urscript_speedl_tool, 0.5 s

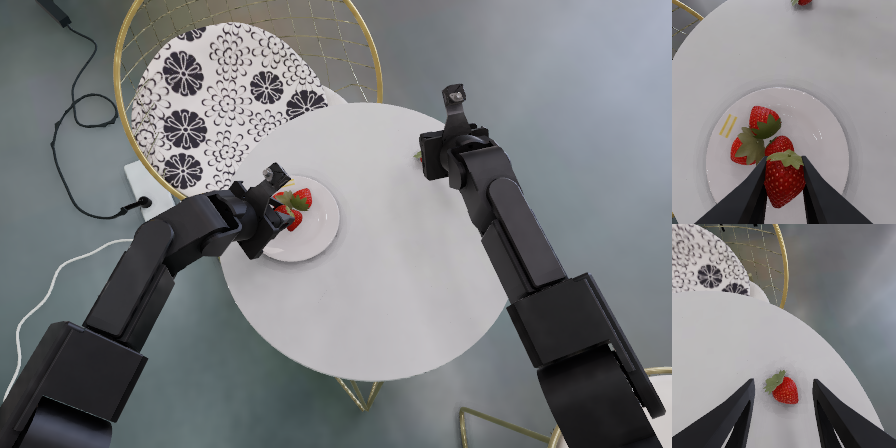R 188 770 494, -18 67 72, 97 0 24, 45. L -62 785 360, 58 70 42, 59 -1 -81, 25. Camera 851, 3 91 40, 100 -3 0

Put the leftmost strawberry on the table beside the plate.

speedl(in_tool([0.000, 0.000, 0.000, 0.00, 0.00, 0.00]), a=5) # right
rq_move(138) # right
speedl(in_tool([0.003, 0.000, -0.003, 0.00, 0.00, 0.00]), a=5) # left
rq_move(193) # left
